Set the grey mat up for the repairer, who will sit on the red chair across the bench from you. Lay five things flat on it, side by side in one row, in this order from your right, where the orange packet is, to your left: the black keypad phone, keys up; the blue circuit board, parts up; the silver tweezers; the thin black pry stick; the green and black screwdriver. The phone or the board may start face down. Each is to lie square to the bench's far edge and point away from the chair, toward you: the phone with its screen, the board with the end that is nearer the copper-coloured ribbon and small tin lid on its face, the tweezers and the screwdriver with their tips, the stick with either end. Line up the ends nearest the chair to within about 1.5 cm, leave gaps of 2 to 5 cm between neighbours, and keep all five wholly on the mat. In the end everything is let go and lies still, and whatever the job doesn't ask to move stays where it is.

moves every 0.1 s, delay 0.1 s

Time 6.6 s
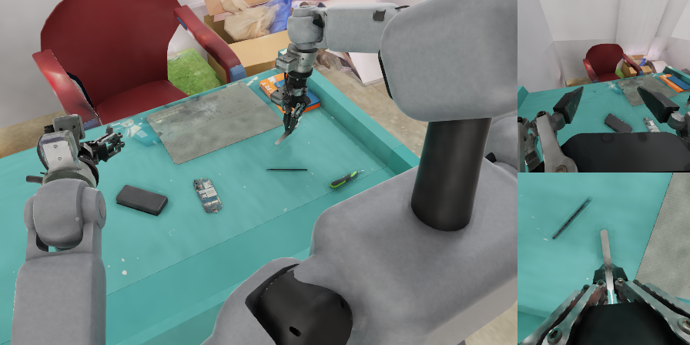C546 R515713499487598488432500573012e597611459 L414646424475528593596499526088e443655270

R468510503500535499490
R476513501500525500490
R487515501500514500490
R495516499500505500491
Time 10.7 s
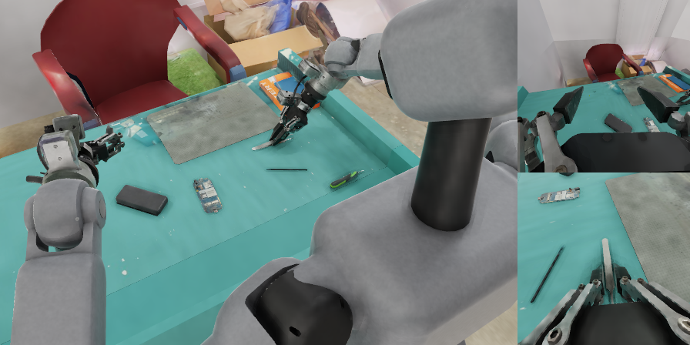C546 R508720496440576475462501593012e616626460 L414646424475528593596499526088e443655270

R500502500500500500489
R501497500500500500489
R501492500500500499489
R501481500
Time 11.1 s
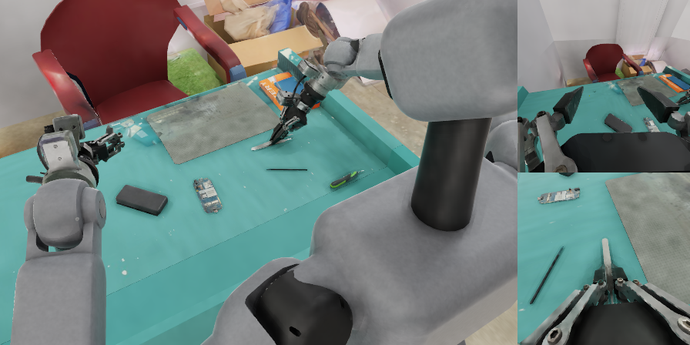C546 R508718496441576475462501593012e617624459 L414646424475528593596499526088e443655270

R500471500
R500479501
R499491501
hold
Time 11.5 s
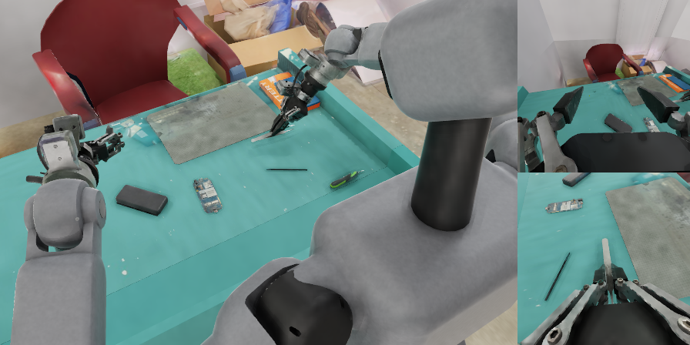C546 R508711496440576475462500593012e618622459 L414646424475528593596499526088e442654270

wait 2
R495500502500505500490 L501508502498497498500
R489501505500511500490 L502515504496494497500
R476500508500521501490 L508532510492489494482
R465499511500529501490 L511545514489485491482e473402521
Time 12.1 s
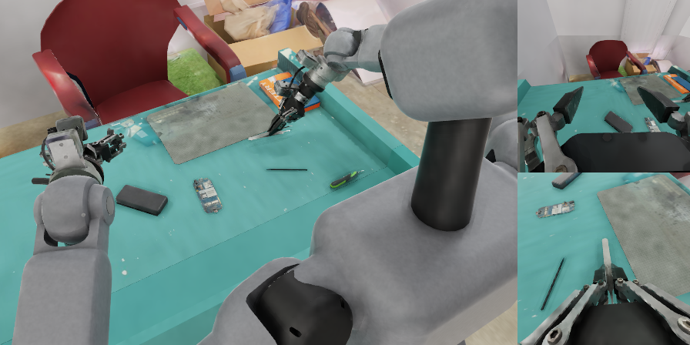C546 R503712500437577487480500598012e618623459 L413651426467534588593494537085e439640275

R457500509500535500490 L515560516484482489486e474350555
R452502509499538500490 L512568516482479488495
R447502505499538500490 L514575517480478487500e490408614
R446502506500539500490 L514572519481478487500
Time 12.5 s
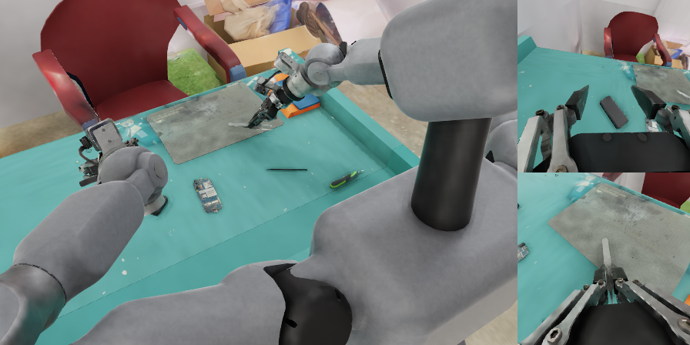C546 R487713508440577522535500594012e611627460 L418676432453559565576489565071e432600301

R445503508500541500490e430518502 L512565521484478487500
R444504509499542501490e413518496 L511563522485478487500
R453508508500535500490e417518490 L508558520486479489500
R462510504500525500490 L506552520487481490500e500542565
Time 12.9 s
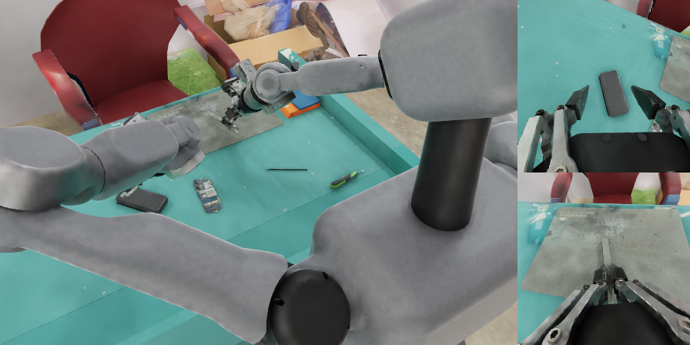C546 R468714512460576550579501562012e589634459 L424702439450580533550495587071e432595338

R482511507500514500490 L503536515491486493500e495544539
R490509503500506500490 L503526511495490494500
R498505503 L502511507498495497500
R499502501 L500503503e499508502
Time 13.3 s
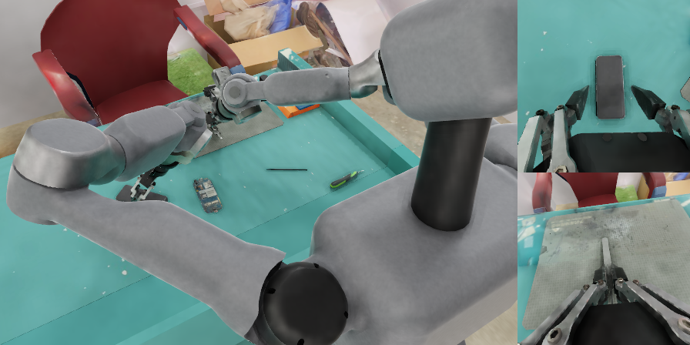C546 R464717514467577555586500551012e575638456 L425713443453586518537501593071e432606353

Le497505498
hold
hold
hold
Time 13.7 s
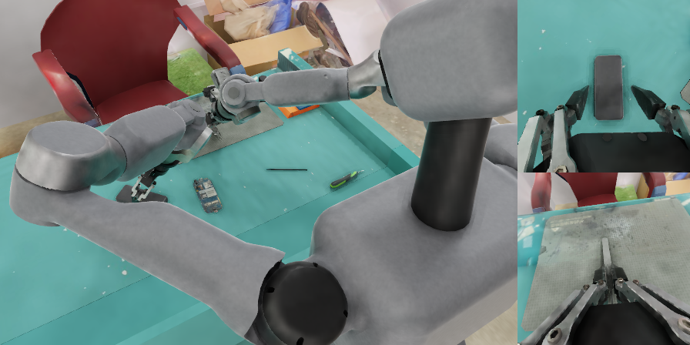C546 R464718514467577555586501551012e575639456 L425713443453586518536501593071e432607353

R499504500
R498508499500502500490
R499506498500501500517
R499502498500500500517
R500499500500500500515
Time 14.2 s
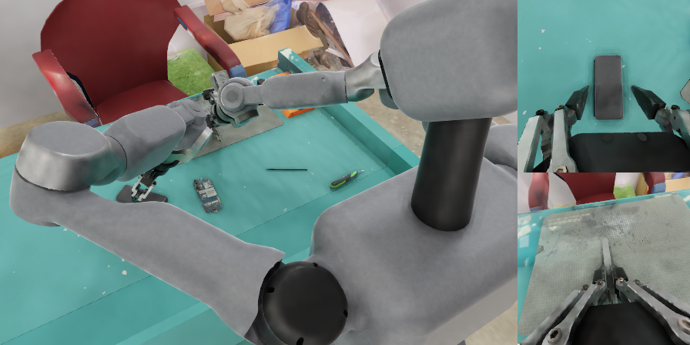C546 R463719514468577556587501550023e574640456 L425713443453587518536501593071e432607353

R500499500500500500505
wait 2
L498503500
L496505500500499500500
L496511500e493521497
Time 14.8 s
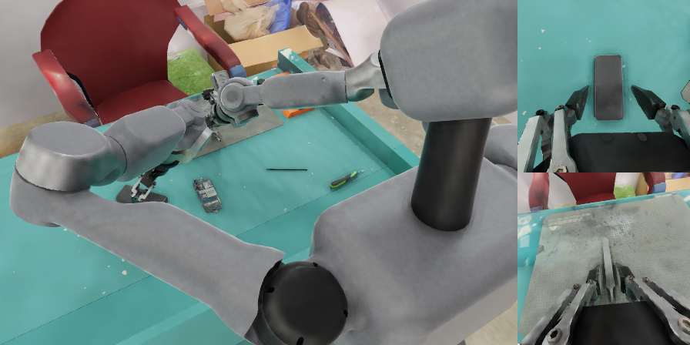C546 R463719514468577556587501550027e574640456 L425714443453587517536501593071e432609353

L496515501e492528497
L501516499
L501510500
L500504501501499500467e496516497
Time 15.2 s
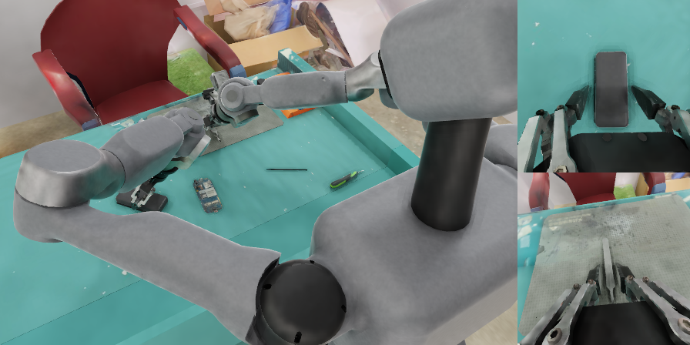C546 R463719514468577556587501550027e574639456 L424719443453587517536501593071e430616352

L501502501501499500467e495518495
L503502500500499499475
L503501500500500499485
L502496500500500499484
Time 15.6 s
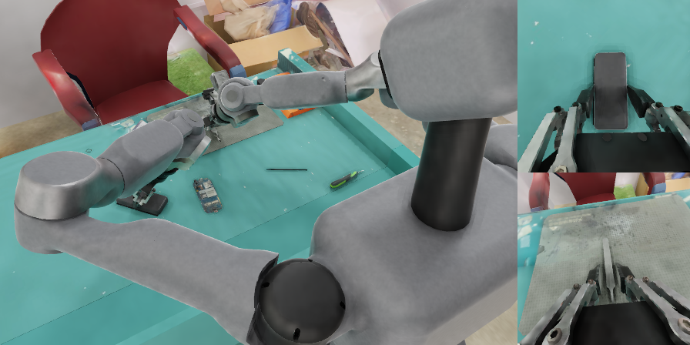C546 R463719514468577556587501550027e574639456 L424719443453586517534500594054e429620351

L502491500500500500484e498504495
L501479501e497501493
L501471502
L500479503
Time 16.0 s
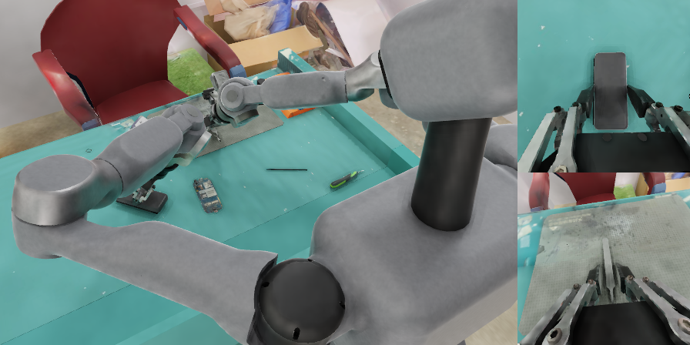C546 R463719514468577556587501550027e574639456 L424712443453587517534501594054e428620350

L499490503
hold
hold
R501495500 L505495504503503498490
R501490499500499501500 L510491508507505497490
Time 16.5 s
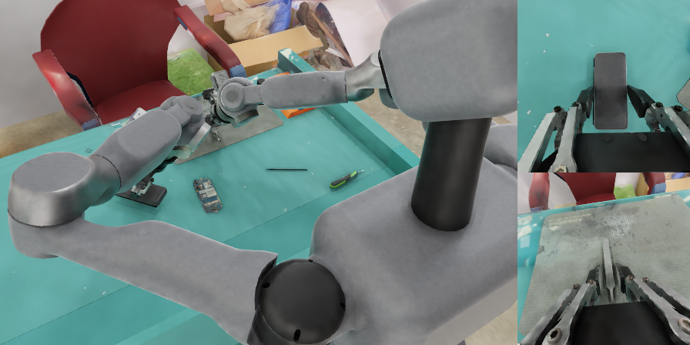C546 R463719514468577555587500550027e576639456 L425711443454587519536499593054e427619346

R505479496498497508540 L522479518516510494490
R509472492496495513540 L532472526522514491490
R520465489494492520538 L539465529526517489490
R523462482493489526519 L544463531529519488490e491522450
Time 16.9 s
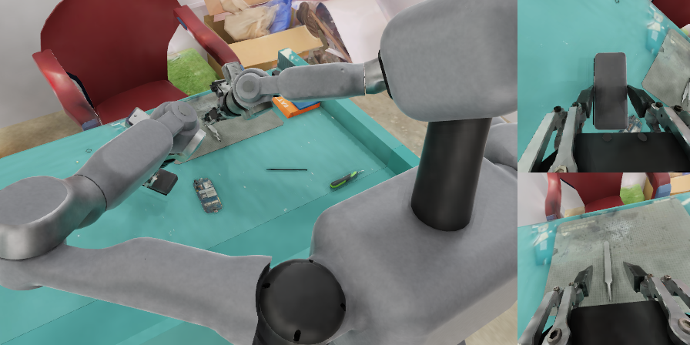C546 R465709510450572548581518556067e592638459 L435701453470581550550469581054e424621334

R531463481491489529508 L545464530529520487490e494525455
R532466477490488530500 L545466528528519487490
R532466478491488530500e579520481 L543465529529518488490
R533468479491488530500e566521477 L543466529529519488490
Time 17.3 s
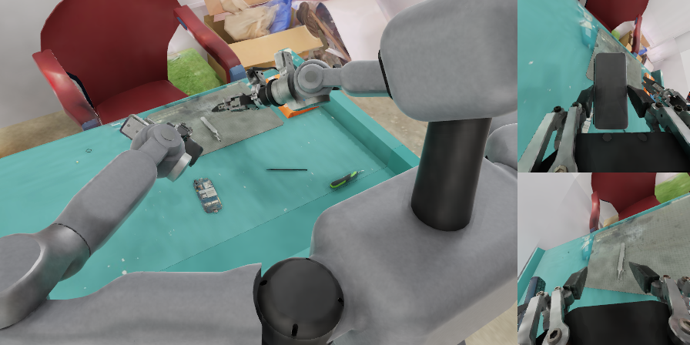C546 R476692501416547528553556564074e624640457 L454685467502554584559431542054e422629320

R533469480490488530500 L541468529528519488490
R534470482490489529500 L537467530527518488490
R533470483490489529500 L537468531527518487490
R532471484490489529500 L536468531528517487490e504513548
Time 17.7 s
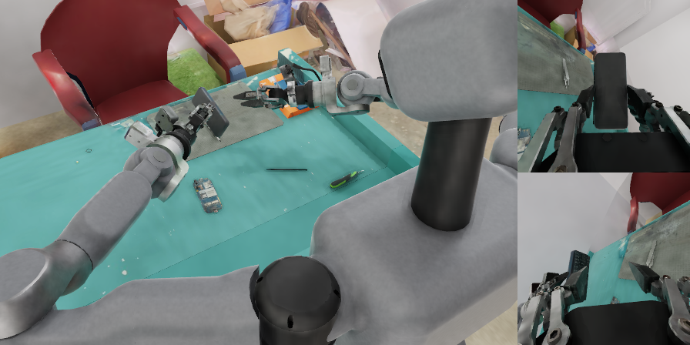C546 R487676491400507505509579561074e641647449 L473669478535512593549413493054e423636325

R529476487491490526500 L531472530526515489490e508511556
R526479489493491523500 L528476528523514491490
R517487493495494516500 L517482522517510494490
R509494495496497510500 L509491516511506496490e511503535
